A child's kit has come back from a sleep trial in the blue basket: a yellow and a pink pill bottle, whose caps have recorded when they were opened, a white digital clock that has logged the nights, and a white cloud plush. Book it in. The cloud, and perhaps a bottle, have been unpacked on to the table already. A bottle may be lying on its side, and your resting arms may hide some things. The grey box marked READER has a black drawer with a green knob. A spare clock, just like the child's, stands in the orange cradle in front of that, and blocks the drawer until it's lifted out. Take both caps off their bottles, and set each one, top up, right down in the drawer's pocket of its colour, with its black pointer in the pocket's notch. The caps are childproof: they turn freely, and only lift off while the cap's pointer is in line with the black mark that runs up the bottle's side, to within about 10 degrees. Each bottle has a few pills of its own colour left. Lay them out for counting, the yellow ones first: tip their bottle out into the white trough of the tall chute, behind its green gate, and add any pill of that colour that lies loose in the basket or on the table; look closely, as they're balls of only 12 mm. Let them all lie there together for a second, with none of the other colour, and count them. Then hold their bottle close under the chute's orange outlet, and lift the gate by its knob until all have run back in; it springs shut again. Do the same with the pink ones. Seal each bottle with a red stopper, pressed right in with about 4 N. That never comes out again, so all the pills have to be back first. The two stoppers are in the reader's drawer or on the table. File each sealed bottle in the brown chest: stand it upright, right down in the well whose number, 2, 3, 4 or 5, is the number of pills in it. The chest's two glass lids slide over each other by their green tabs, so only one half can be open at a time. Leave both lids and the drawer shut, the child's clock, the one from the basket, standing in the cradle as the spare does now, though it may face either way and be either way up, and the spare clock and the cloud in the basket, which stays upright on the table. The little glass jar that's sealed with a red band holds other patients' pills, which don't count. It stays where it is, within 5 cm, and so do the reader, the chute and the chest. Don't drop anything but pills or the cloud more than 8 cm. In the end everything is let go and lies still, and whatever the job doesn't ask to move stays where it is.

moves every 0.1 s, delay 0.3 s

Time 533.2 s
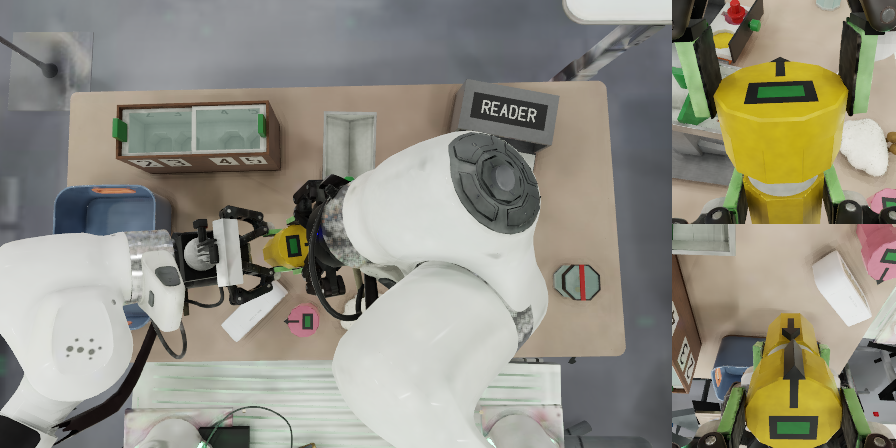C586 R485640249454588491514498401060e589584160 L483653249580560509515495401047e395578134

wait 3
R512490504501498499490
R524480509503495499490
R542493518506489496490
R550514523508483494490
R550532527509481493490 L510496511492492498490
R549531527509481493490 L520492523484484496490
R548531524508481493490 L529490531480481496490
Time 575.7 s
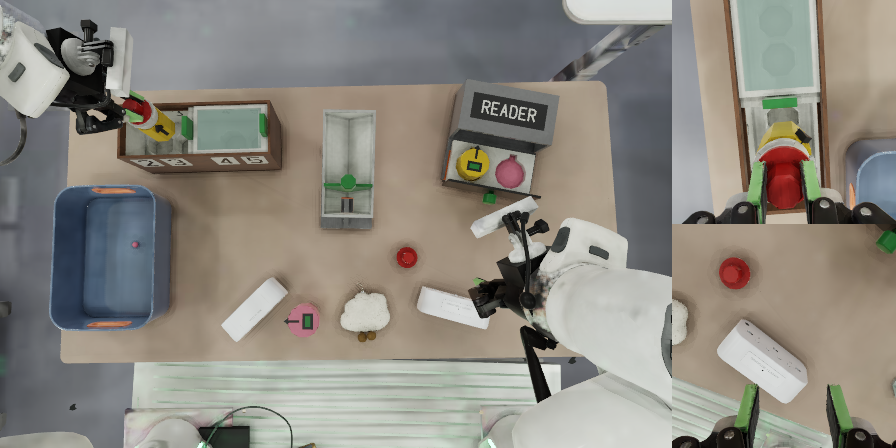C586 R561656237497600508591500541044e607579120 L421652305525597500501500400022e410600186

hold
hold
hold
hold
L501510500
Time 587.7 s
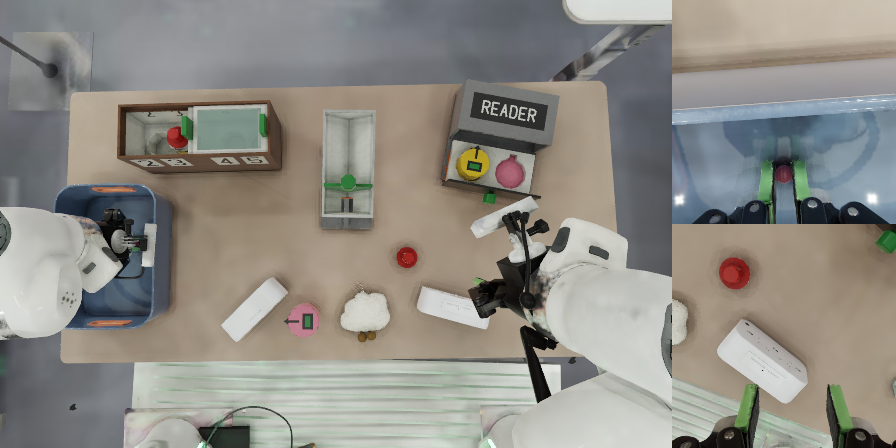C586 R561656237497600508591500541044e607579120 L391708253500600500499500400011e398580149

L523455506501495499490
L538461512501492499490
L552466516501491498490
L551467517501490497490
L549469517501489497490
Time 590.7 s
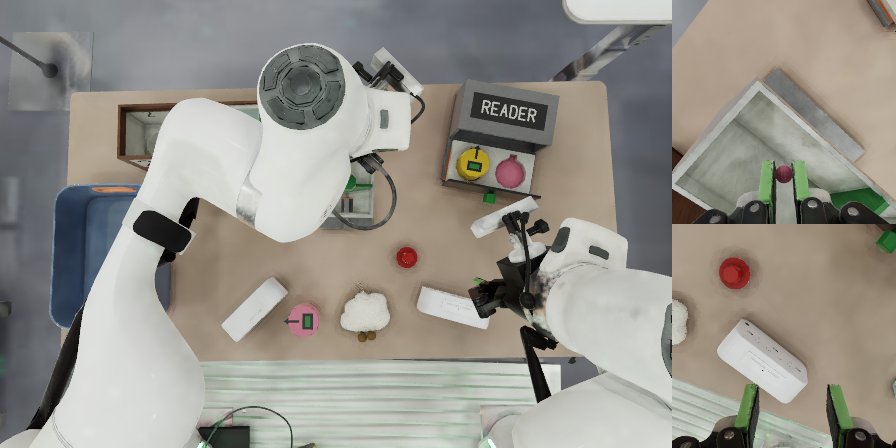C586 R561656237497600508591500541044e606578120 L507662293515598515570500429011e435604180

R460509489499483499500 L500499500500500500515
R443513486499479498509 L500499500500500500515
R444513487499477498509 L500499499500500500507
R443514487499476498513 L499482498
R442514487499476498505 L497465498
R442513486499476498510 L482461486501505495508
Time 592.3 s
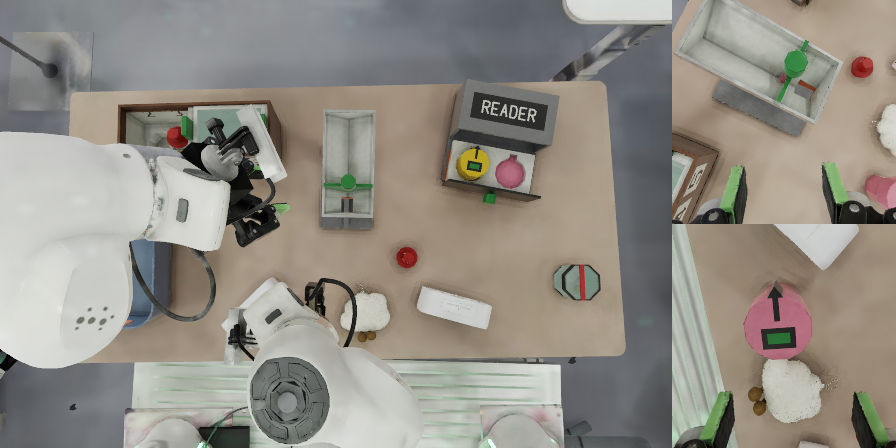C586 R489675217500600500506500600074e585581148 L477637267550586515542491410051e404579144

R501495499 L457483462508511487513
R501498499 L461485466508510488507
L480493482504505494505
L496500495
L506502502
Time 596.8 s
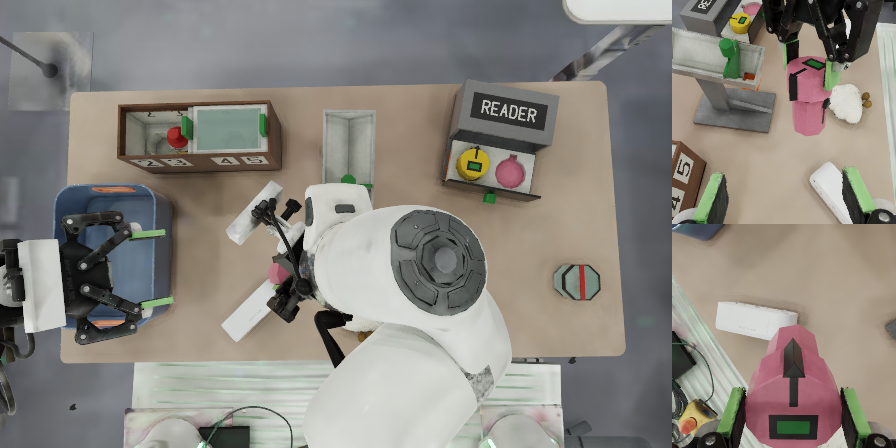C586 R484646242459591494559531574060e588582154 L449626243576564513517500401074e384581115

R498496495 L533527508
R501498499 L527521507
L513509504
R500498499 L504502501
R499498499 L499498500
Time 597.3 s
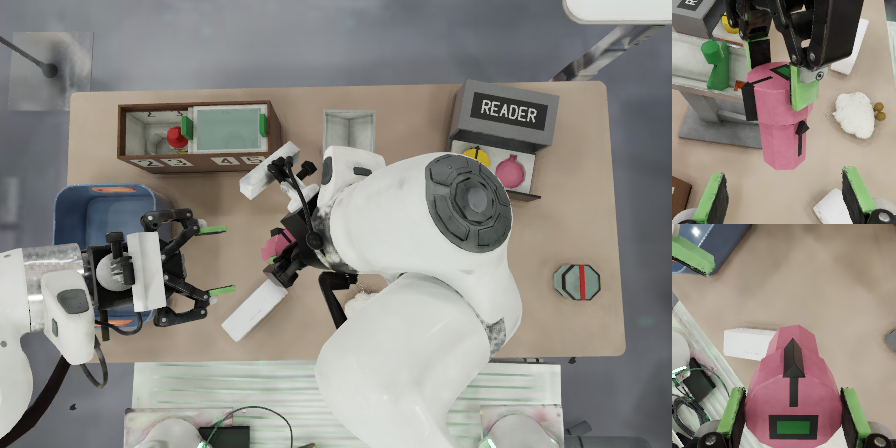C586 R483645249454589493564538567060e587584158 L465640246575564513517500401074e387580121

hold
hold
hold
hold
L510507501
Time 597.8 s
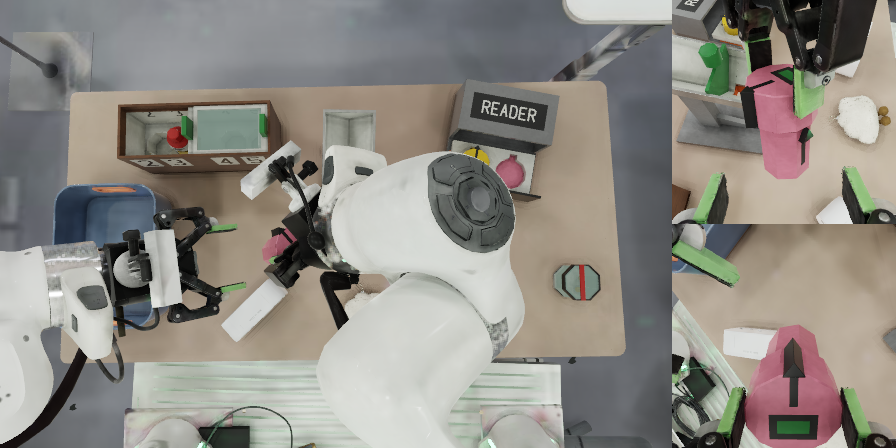C586 R483644249454589493564538567060e587584158 L467641246576564513517500402074e388579123

L520514501501500499500
L524519503
L519515504
L513510504
L508505502
L507505502
L507505502
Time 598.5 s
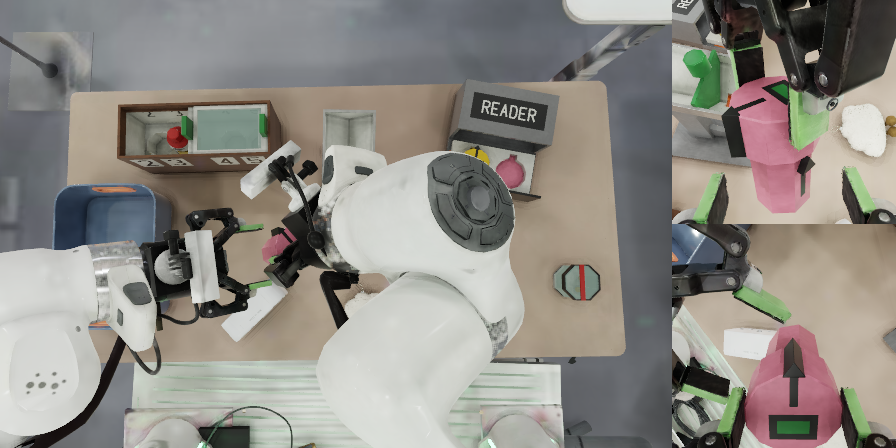C586 R483644249454589493564538567060e587584158 L476648247576563513517500401074e390579127

L508507502
L508506502
L506504502
L506504502
L506505502
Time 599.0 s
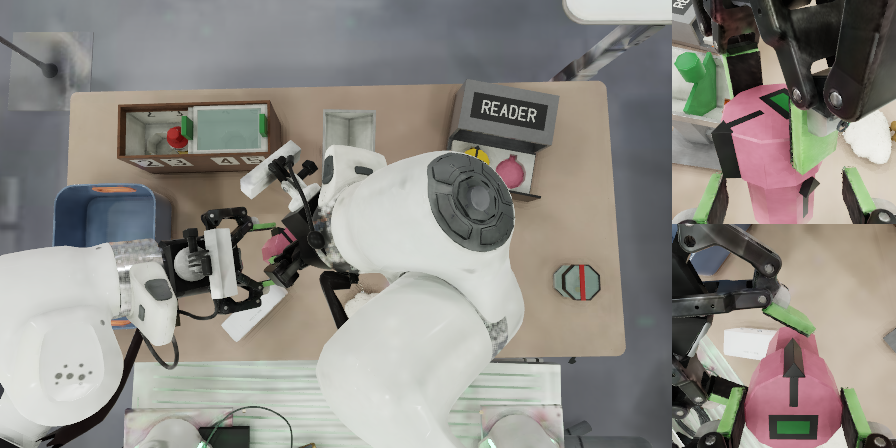C586 R483644249454589493564538567060e587584158 L480651248576563513517500401074e392578130

L504503502
L502501502500499500460
L501499501500499500460
L502500500500500500460
L502501500500500500460
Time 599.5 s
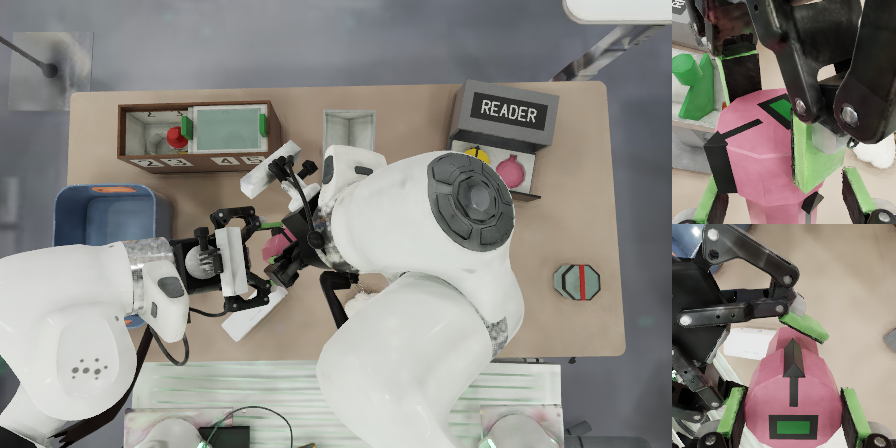C586 R483644249454589493564538567060e587584158 L482653248576563514517500401072e393578131

L501501501500500500460
L501500501500500500460
L501500501500500500460
L500500500500500500460
hold
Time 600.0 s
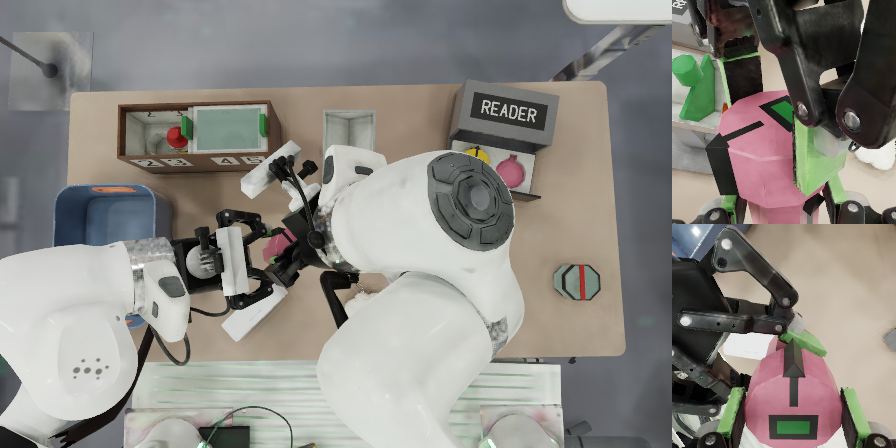C586 R483644249454589493564538567060e587584158 L482653248576563514517500402049e394578131

R499501499
R499502499
R499502499
hold
R499501500509482502490
R499501500519464503490
R500501500521459504490
R500501500521460503490
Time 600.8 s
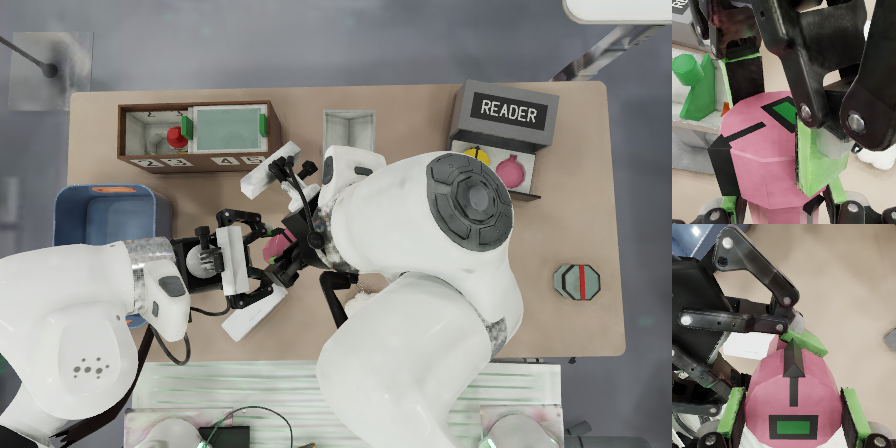C586 R483644249454589493559536572060e587584158 L482653248576563514518500402049e394578131

R500501500521460503490
R501501500521460503490
R501501499521460503490
R501502500521460504490
R501502500521460503490
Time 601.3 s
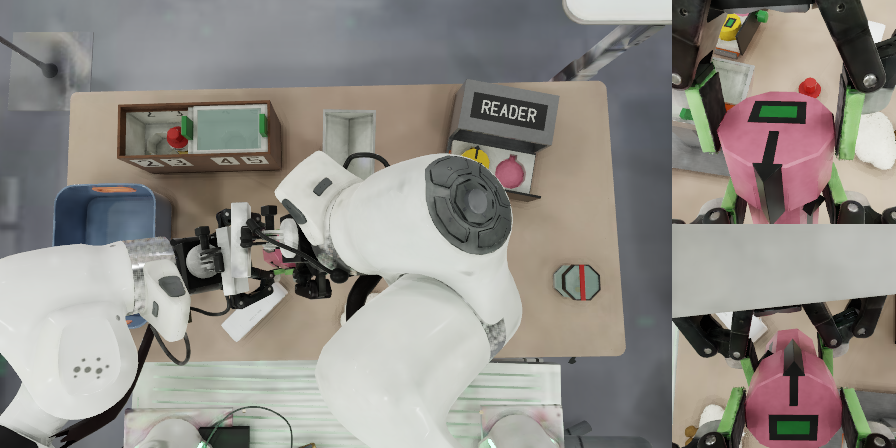C586 R483644249454589493487501599060e587584158 L482653248576563514517500402049e394578131

R501502500521460503490
R501502500511479502490
R500502500502496501490
hold
hold
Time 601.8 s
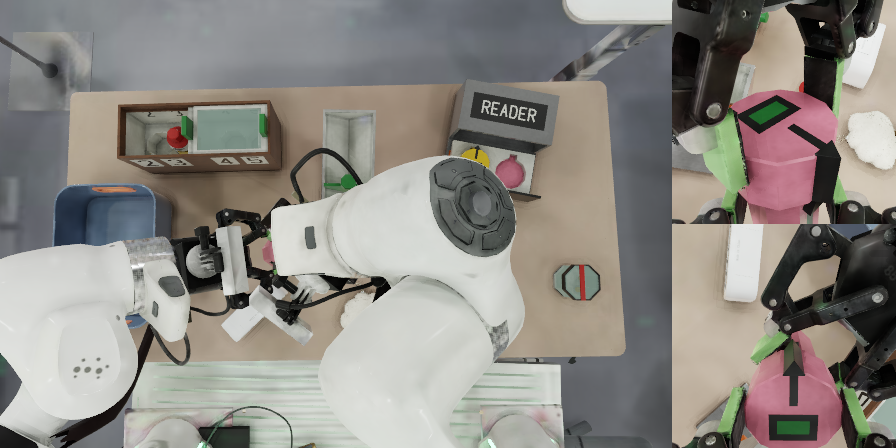C586 R483644249454589493427467560060e588583158 L482653248576563514518500402049e394578131

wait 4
R502499500
R503497501
R503496501
R504495501 L500502500
R505493501 L499503500
R505493501 L499503500
R504493501 L499502501
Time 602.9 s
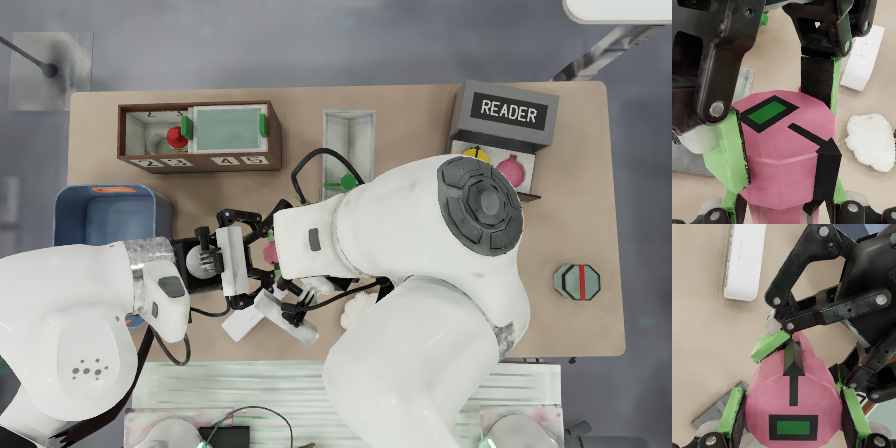C586 R484643249454588493426466559060e588583158 L482652248576563514517500402049e393578131

R504494501 L499502501
R504494501 L499502501
R503496501
R502499500
R502500500
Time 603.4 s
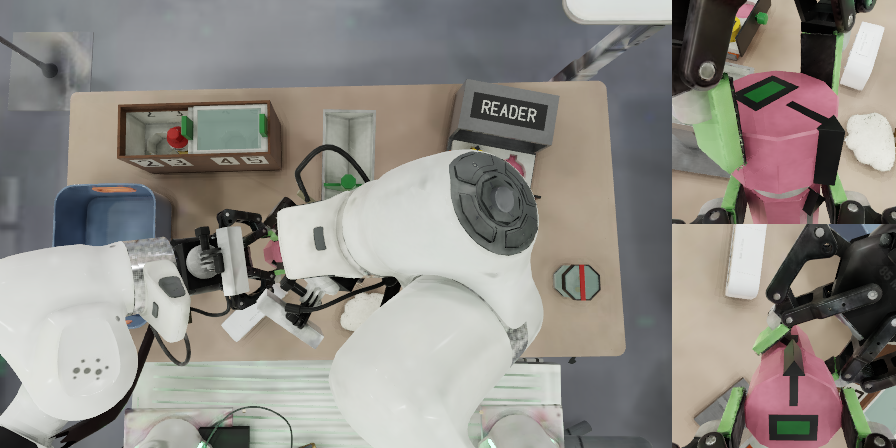C586 R485641249454588493426466558060e589583157 L482653248576563514517500402049e394578131

R502500500
R502500500
hold
hold
hold
R513494503498505498490
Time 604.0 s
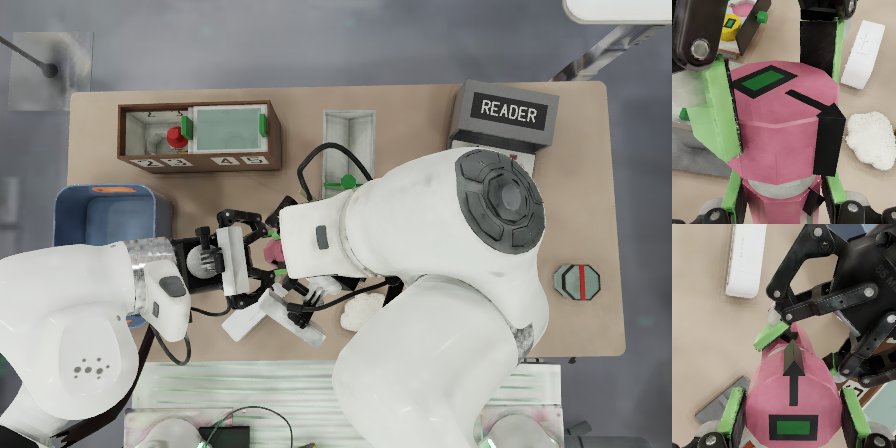C586 R486640249454588493426466559060e589583157 L482653248576563514517500402049e394578131

R525488507495510497490
R537498511492518495490
R539513513489524493490
R539524514490526492490 L508492509492492498490
R538519514490527493490 L516484519484485495490
R540517514491528493490 L524481526480482494490
R540519514491527493490 L525484526478481493490
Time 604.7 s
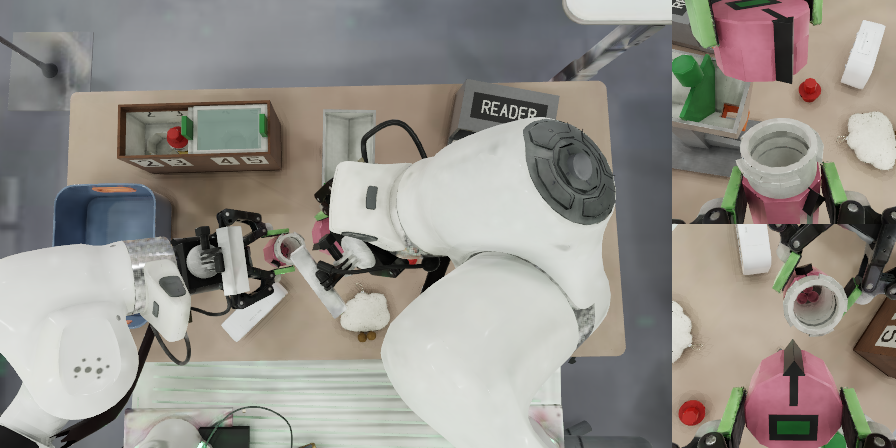C586 R502641255459591494446482582059e592582156 L482652249576563514520498402049e394578132

R540520514492527493490 L524485526478481493490
R539519514493528493490 L524486526478481492490
R539519514493528493490 L524492527478481492490
R539519514494528493490 L525495528478481492490
R540519515494528494490 L526498529478481493490
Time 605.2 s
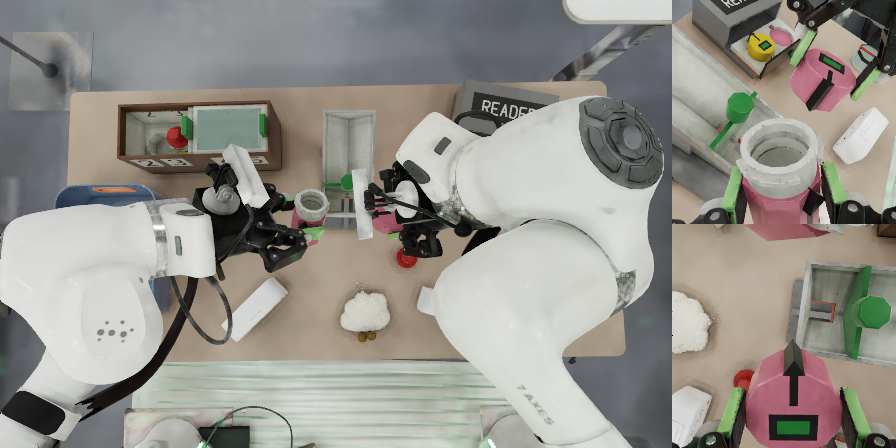C586 R523651263469595496496503600059e594582156 L494644262578559518549458423049e403579142

R539520516495528494490 L526500529478481492490
R539520516495528494490 L526506528477481492490
R539519516496529494490 L525509527477482492490
R539519515497529494490 L518508520479488492490
R539519515497529494490 L511506513481493491490
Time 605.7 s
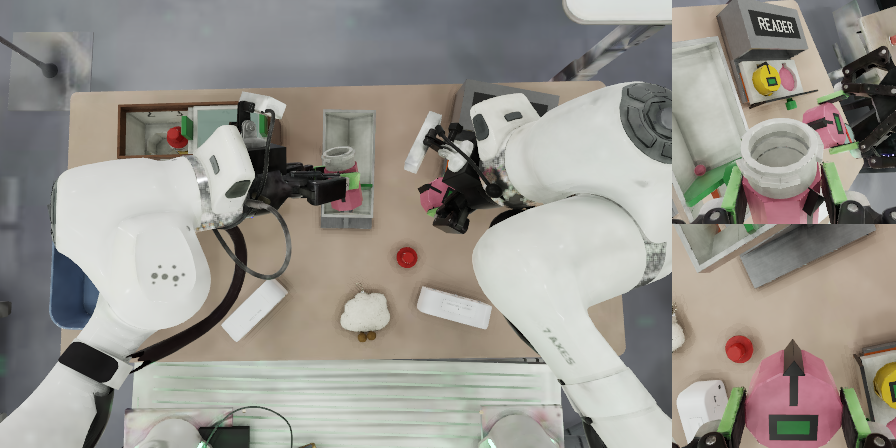C586 R545661270478598499549512586059e597582158 L506644277580556522560426470049e413582154

R538520515497529494490 L502504505481497492490
R539520517498529494490 L500504503482500493490
R539519517499529495490 L501502502484501493490
R539518516500529495490 L501502503486500493490
R540519515500528495490 L501501502487500494490
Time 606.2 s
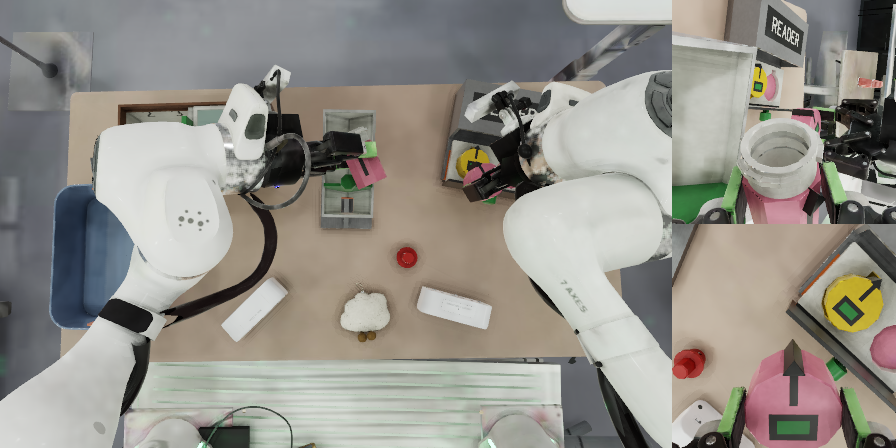C586 R566671278489599501589510545059e598583162 L512649285584552515551414511049e419588165

R539521515501529495490 L501500501487500494490
R532529513501524496490 L500499503488500494490
R525536511501518496490 L500499503488500495490
R511540506501509498490 L501498502487500495490
R503538503 L500497502487500494490
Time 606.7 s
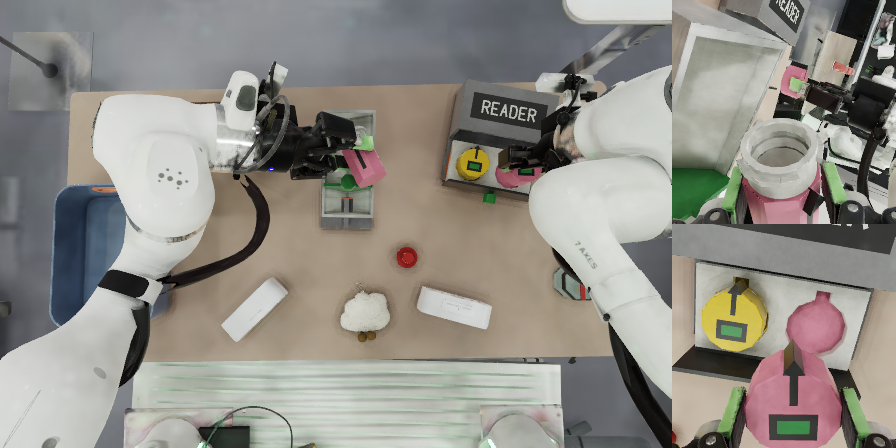C586 R587682286498600504600502492059e600586168 L512650286590544502541415534049e420592173

R499520500 L499497504485500493490
R499504501 L499496504483501492490
R499496501 L500495505482501492490
L499495506482500492490
L500495503490500496490
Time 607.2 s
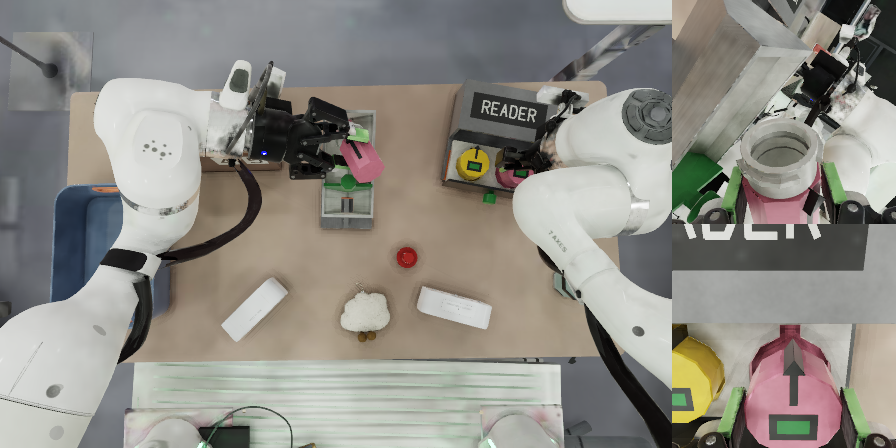C586 R592698288501600505598500480059e599589174 L511650287594533492532423555049e420597180

L501497500
L502497499
L501498499
hold
hold
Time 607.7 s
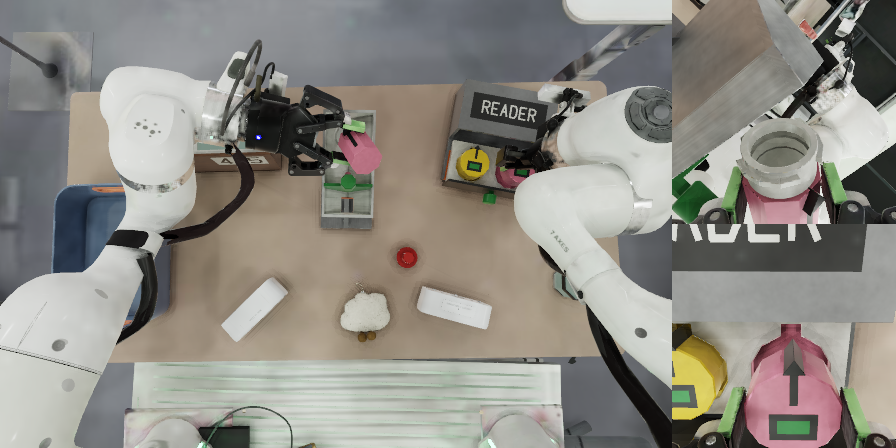C586 R592697288501600505598500480059e599589174 L511649289596523486526432569049e419602186

hold
hold
hold
hold
hold
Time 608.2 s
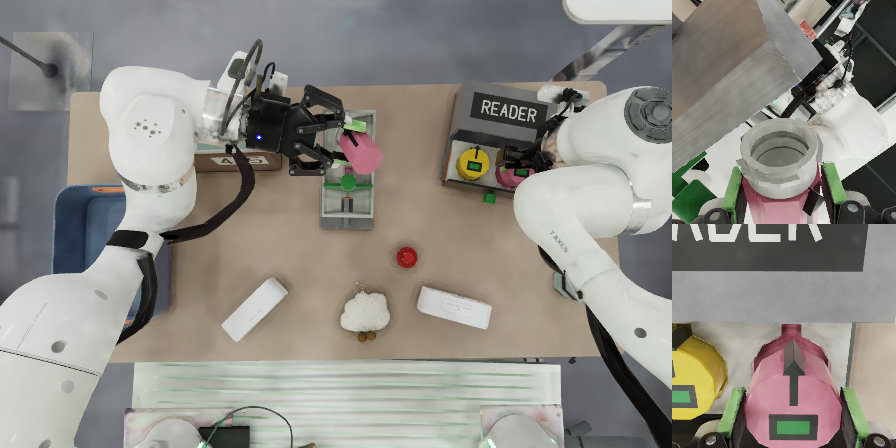C586 R592697288501600505598500480059e599589174 L511649289596523486526432569049e419602186

R500503500
R500506500
R500505500
R500505500499500500490
R501505500
R501505501
R501504501
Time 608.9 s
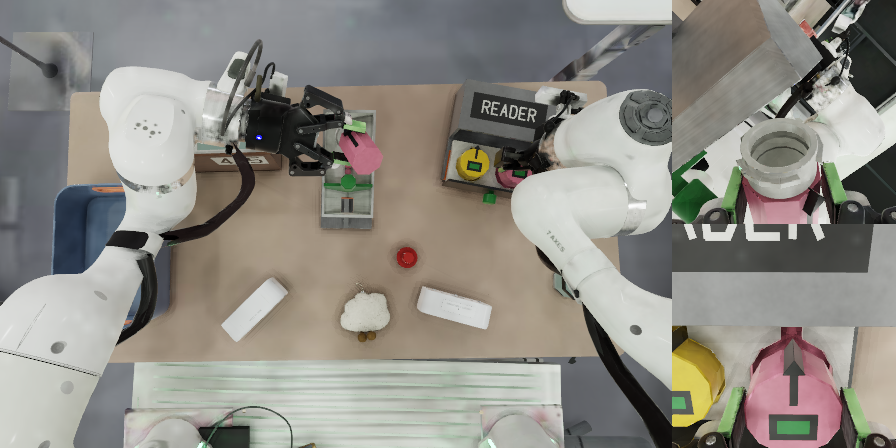C586 R592699288501600505598500480059e599589175 L511649288596523486526433569049e419602186

R500505501
R500505500
R500506500
R500505500
R500504500
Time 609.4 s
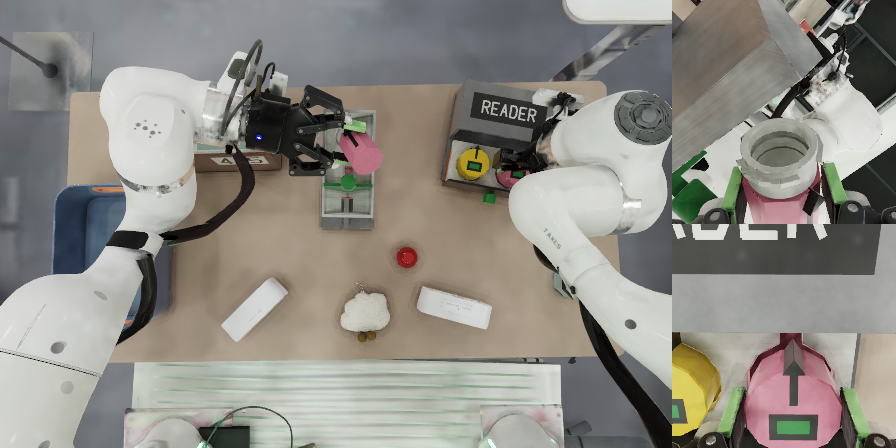C586 R592702288501600504598499480059e599590176 L511649288596523486526433569049e419602186

R500505501
R500506500
R500505500
R500500500
hold
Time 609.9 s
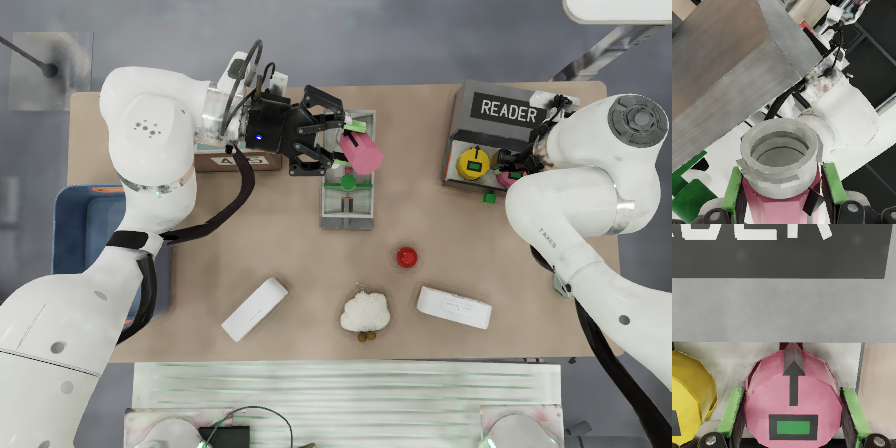C586 R592704288501600504598499480059e599591177 L511649288596523486526433569049e419602186

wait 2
R500500500500500500514 L487499502512502499490
R500500500500500500512 L474497505523504498490
R500499500500500500512 L462495505528504498490
R500499500500500500508 L463496502530505498490
R499483500 L468497498530506499490
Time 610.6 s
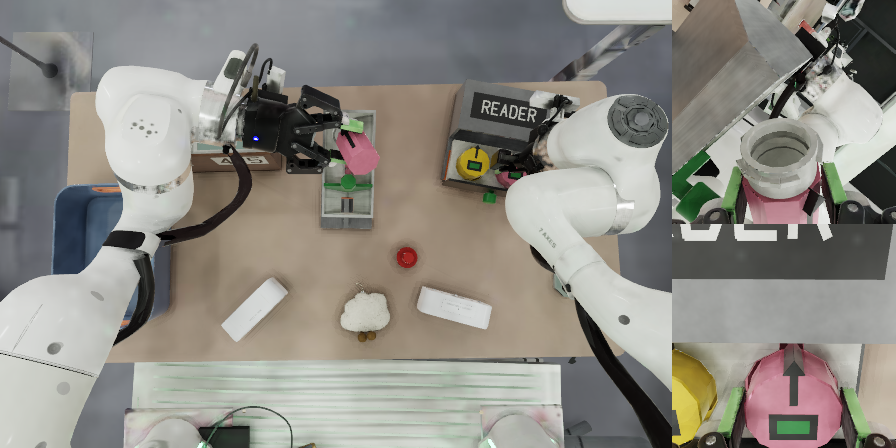C586 R592704288501600504598500480062e599590176 L508648289596524488527424559049e418601185

R498467500 L470498496529506499490
R484452496500499500495 L474498488530506499490
R471451493499498500495 L479500479530506499490
R459455493499498499489 L489510475530507500490
R459455494499498499494 L494520478530507500490
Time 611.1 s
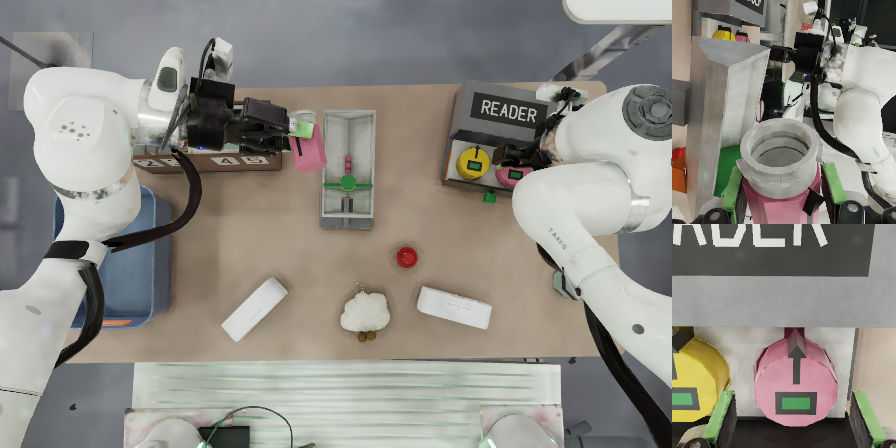C586 R591695289501600505598500481071e599589174 L490646290596528493529404506049e412595180

R458456494499497499489 L497530482529507500490
R457457493499497500494 L497530484530507500490
R454461493499498500487 L497530486530507501490
R451464492499498500492 L497532487530507501490
R447469493498498499489 L498534488530507500490
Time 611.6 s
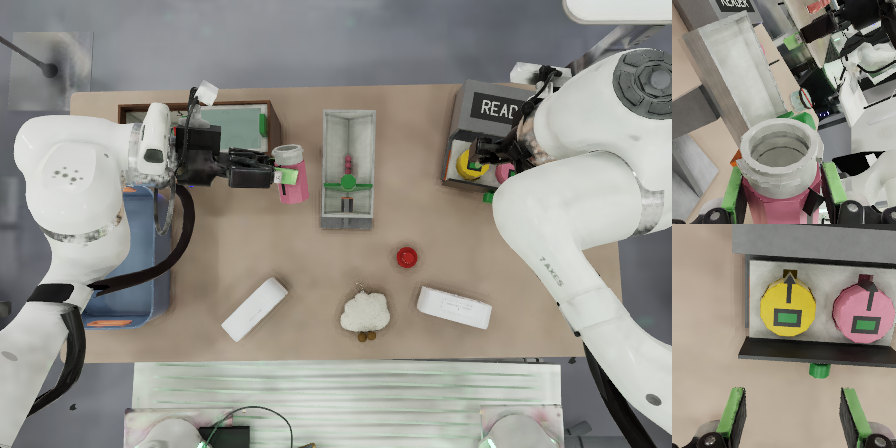C586 R568670285500600503599500487058e595586168 L484655279595532496526418449049e409588170

R445474494498498499500 L498534489530507500490
R444480495499497499500 L498534490530507501490
R443482493500497500500 L498534489530507501490
R441487492499498500500 L503536491527507501490
R440492493499498499500 L509538493524506501490
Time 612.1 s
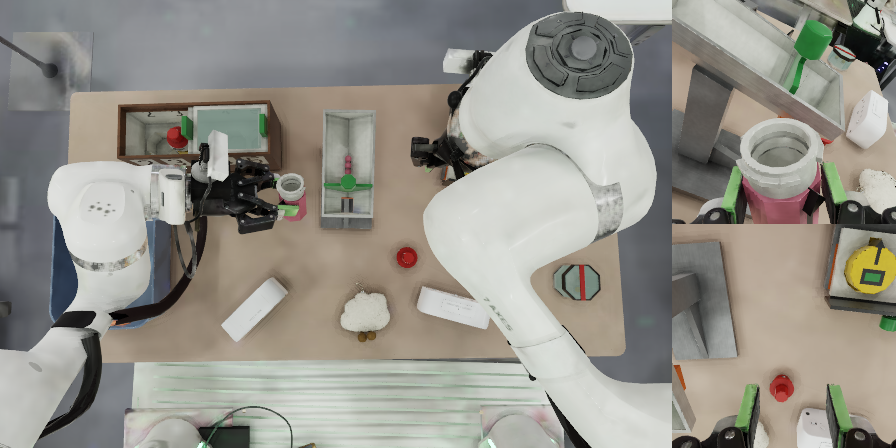C586 R540653280500600501600500492043e588589171 L483673272593536502517462409049e409587168

R447497496499498499500 L522533499514503501490
R454498496 L529527502505501500490
R479497499 L519512504
R496498501 L504503505
R505499502 L495497503
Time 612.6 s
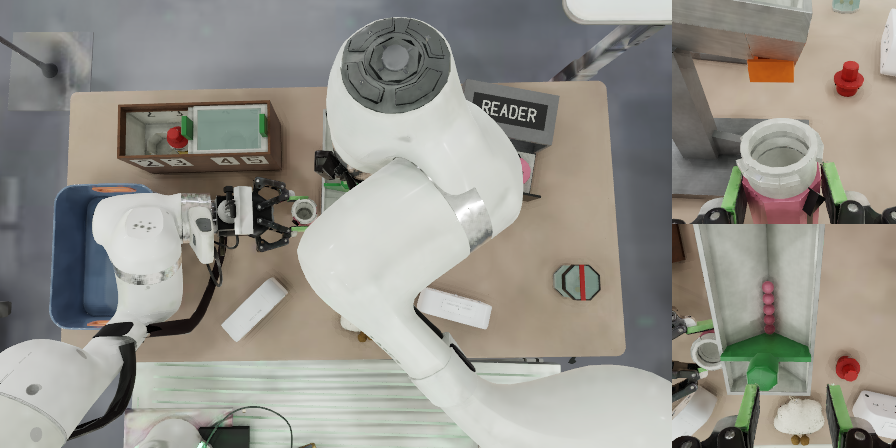C586 R509649275500600500600500497043e576598178 L488691267593537506507499400049e412589171

R502499500 L498498500
hold
hold
hold
hold
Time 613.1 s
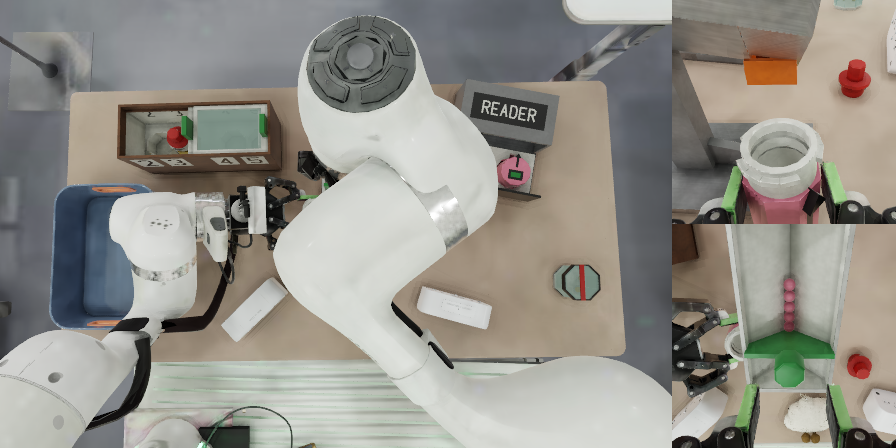C586 R505648275500600499600500497043e574601181 L491693268593537506506500400049e414591173

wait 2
L511500501
L521501502500499499490
L525502503
L519502503
L513499503
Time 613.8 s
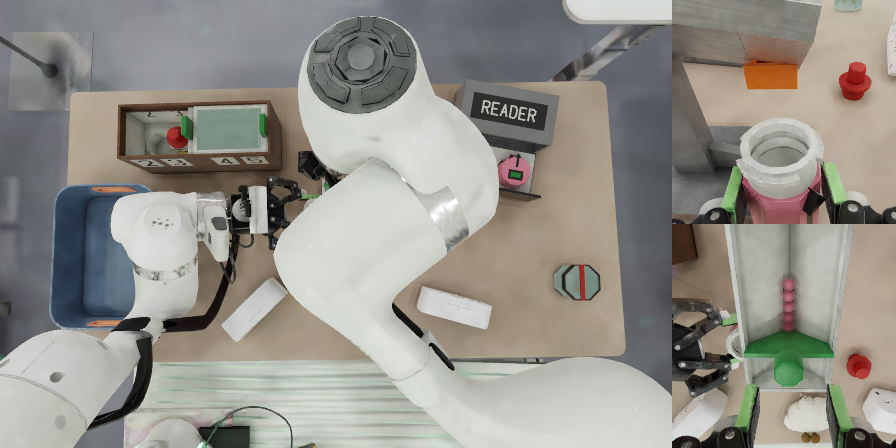C586 R506648275500600500600500497043e574601180 L494693268593536506506501400049e415591174

L507500501
L507501501
L507500501
L509500501
L508501501
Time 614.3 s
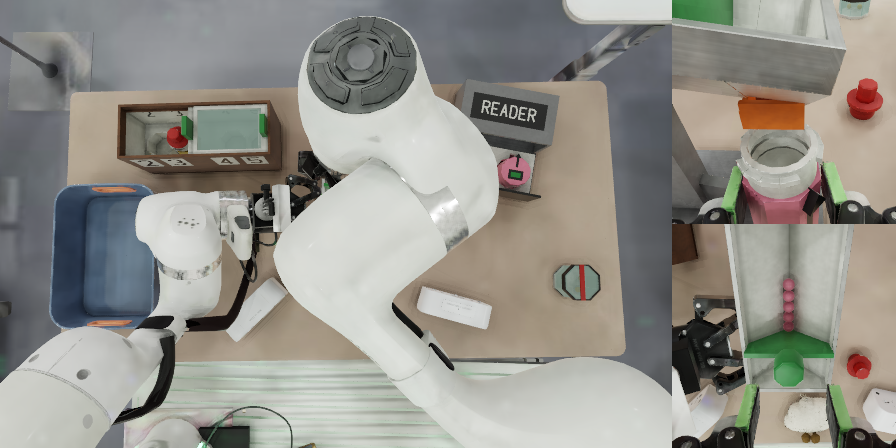C586 R506648275500600500600500497043e574601180 L502693269593536507507501400049e418593175

L507501502
L507500502
L506500501
L503501500
hold
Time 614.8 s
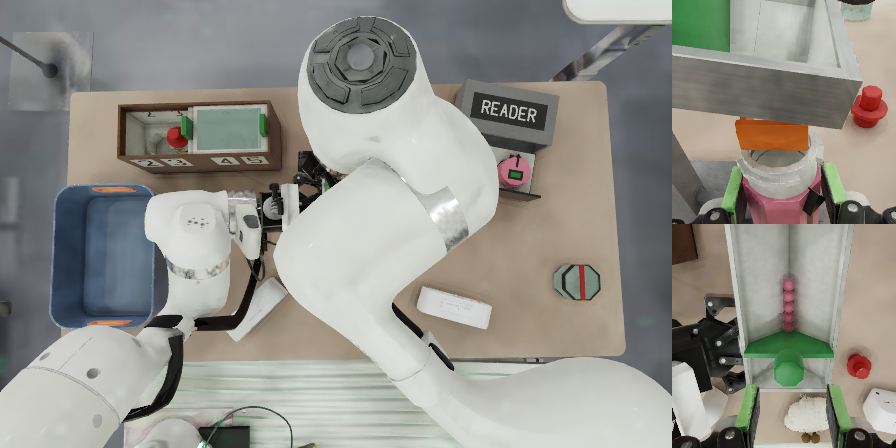C586 R506648275500600500600500497043e574601180 L506693269593536507507501400049e419593176

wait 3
R499509501
R498515502
R498517503
R499508501
R500505500
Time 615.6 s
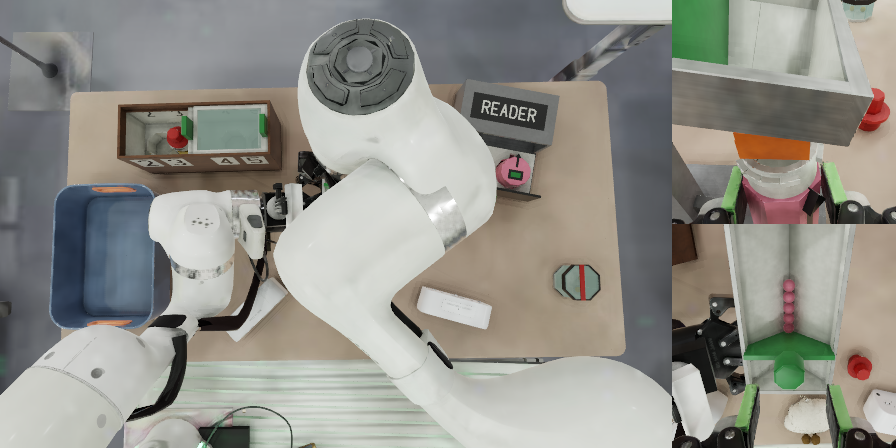C586 R505650275500600500600500497043e574601180 L507693269593536507507501400049e419594176

R500507500
R500509500
R500508500
R500506499
R500506500
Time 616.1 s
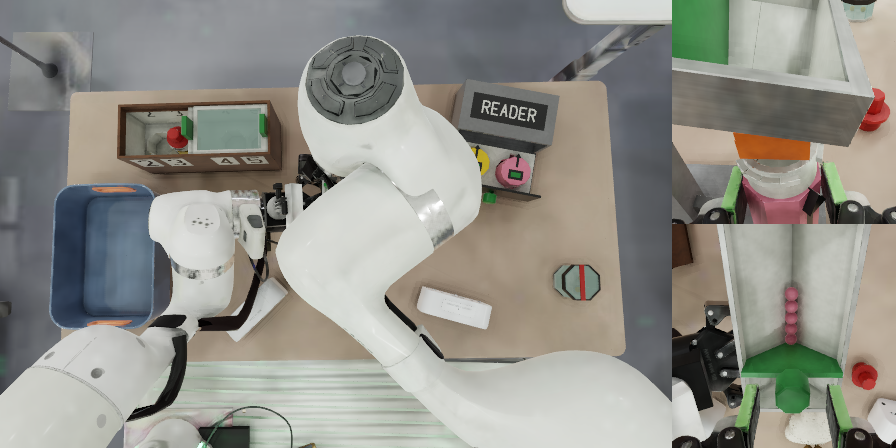C586 R505656276500600500600500497043e574600180 L507693269593536507507501400049e419594176

R500505500
R500503500500499500460
R500501500500499500460
R500500500500500500460
R500500500500500500468
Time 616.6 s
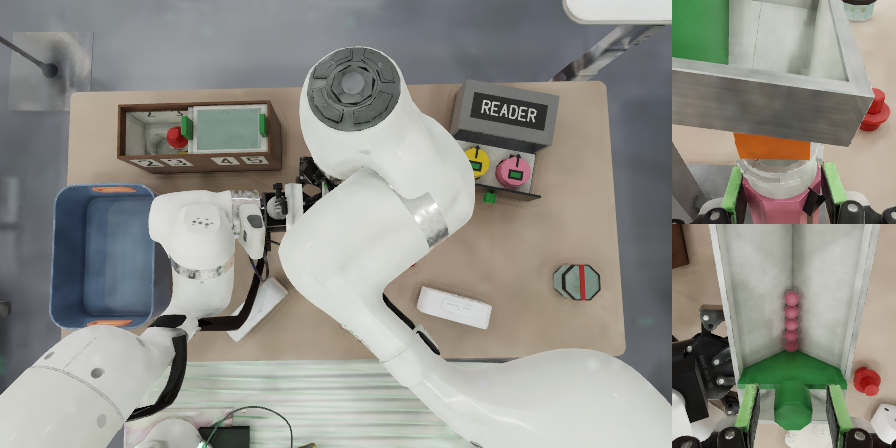C586 R505659276500600500600500497042e574600180 L507693269593536507507501400049e419594176

R500500500500500500475
R500500500500500500475
R500494500500500500475
R500488500
R500483500
R500484500
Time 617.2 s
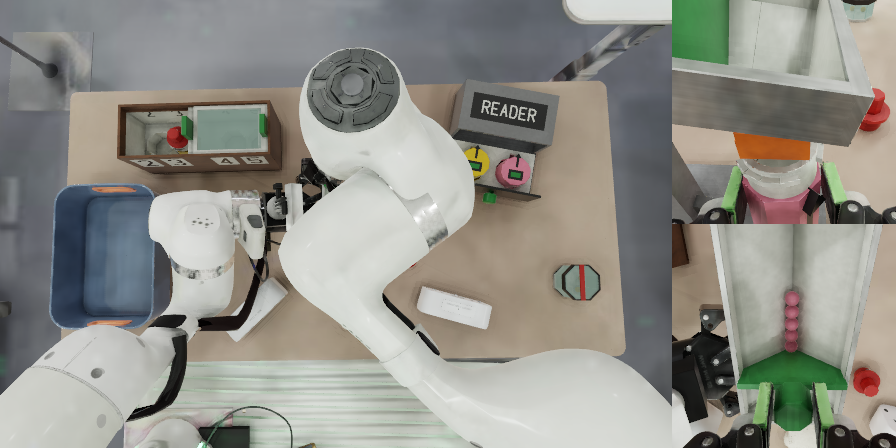C586 R505659276500600500600500497025e574600180 L507693269593536507507501400049e419594176

R500492500
R500498500
hold
hold
hold
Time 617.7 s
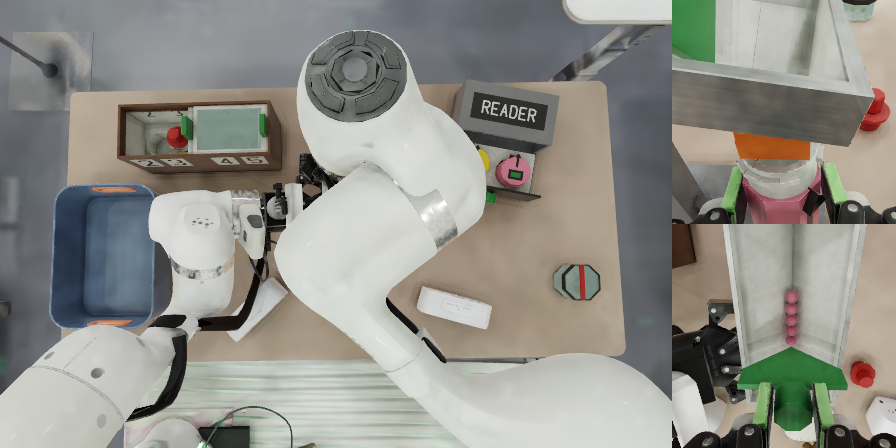C586 R505653276500600500600500497025e574600180 L507693269593536507507501400049e419594176

hold
hold
hold
hold
hold
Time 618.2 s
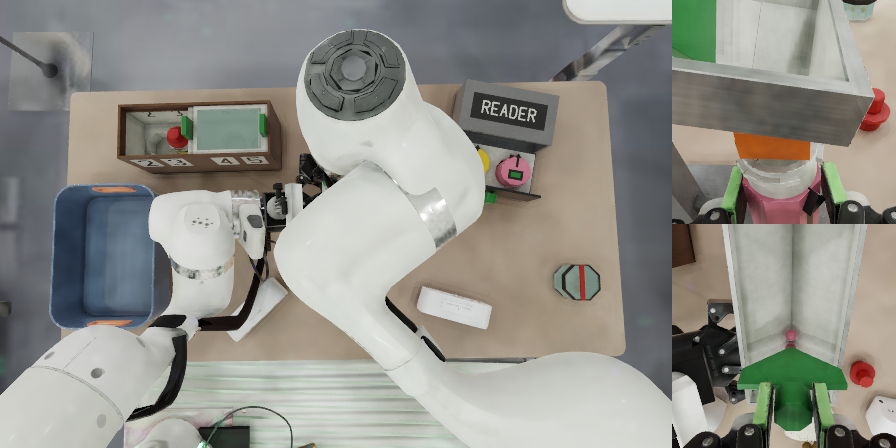C586 R505653276500600500600500497025e574601180 L507693269593536507507501400049e419594176

hold
hold
hold
hold
hold
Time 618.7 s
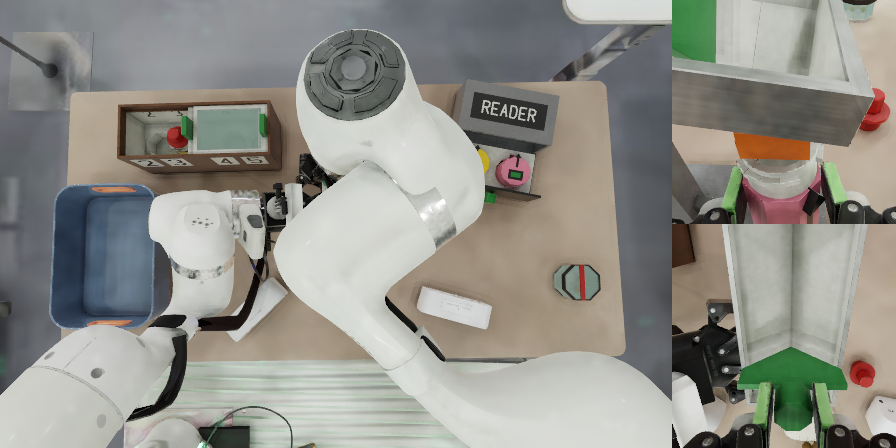C586 R505653276500600500600500497025e574601180 L507693269593536507507501400049e419594176

R500506500 L484500499
R500511500 L469500498
R500516500 L476499480500507498490
R500514500 L497499463500514496490
R500507500 L522502453499519495490
L531502452499520494490
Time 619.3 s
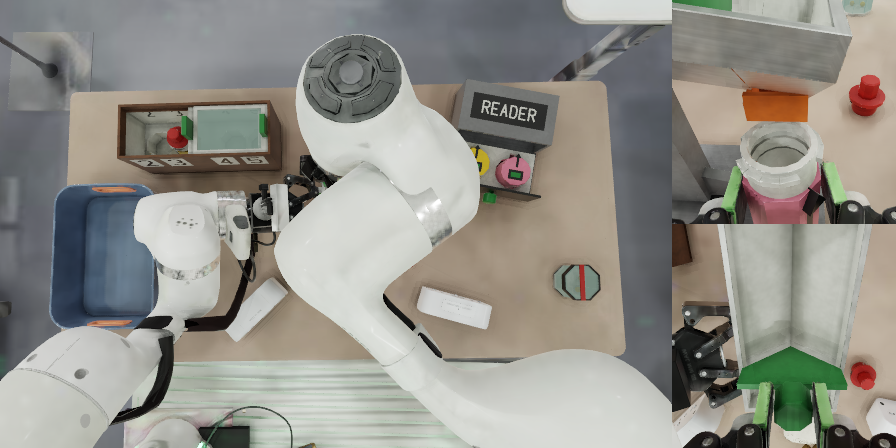C586 R505656276501600499600499497025e574601180 L499693268593536506506500400049e417593175

R500499500500500501519 L526510464500515495490
R500499500500500501519 L517518476500510496490
R500500500500500501519 L506512489500505498490
R500500499500500500512 L502503499
R501486497 L499496503
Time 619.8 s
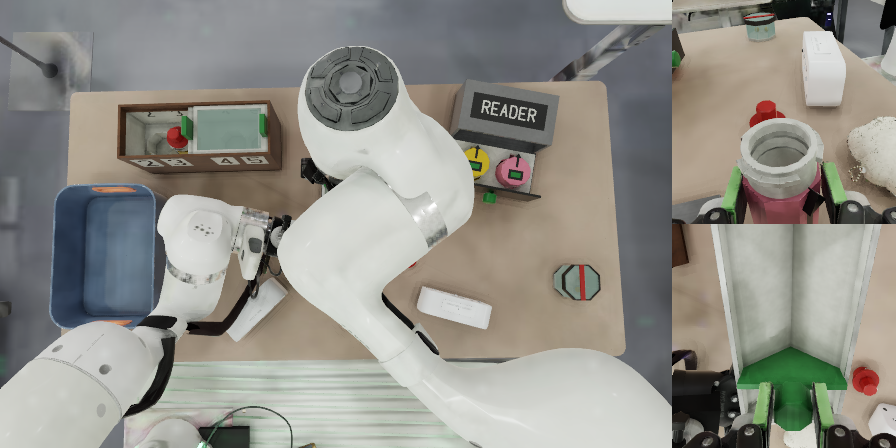C586 R505658276500600500600500498028e574600180 L510696245593527477476500403049e418594177

R504471496
R520467480503503499500
R533477467505506499500
R539504460507507499500
R523512477504504499500
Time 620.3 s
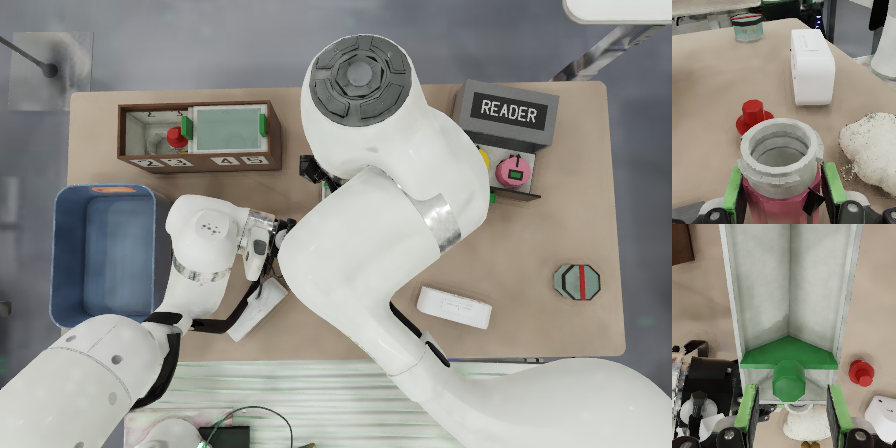C586 R507651274500600501600500497044e576598177 L511698244593526475474501404049e419596179

R521525480504504499500
R524534479506506499500
R532544469508507499500
R526551472508506499500
R520553480506506499500
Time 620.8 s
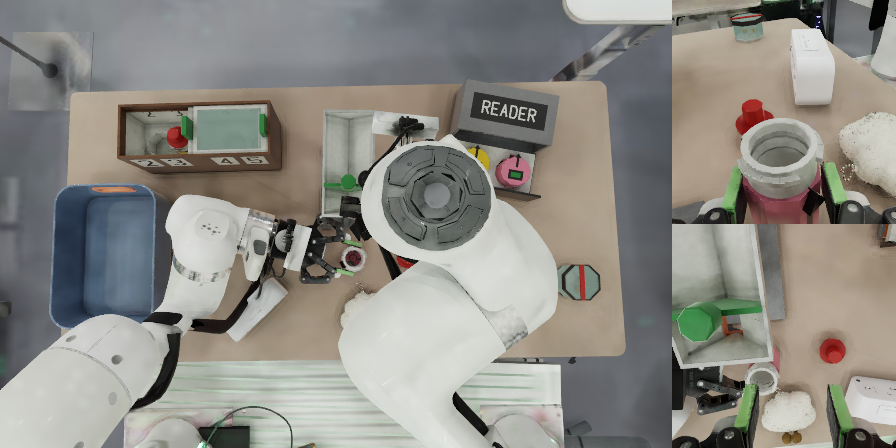C586 R521654260503600509599499487044e588583157 L510698244593526475474501404049e419596179

R518554483506506500500
R518553483506505500500
R512545489505503500500
R505538496503502500500
R500517502
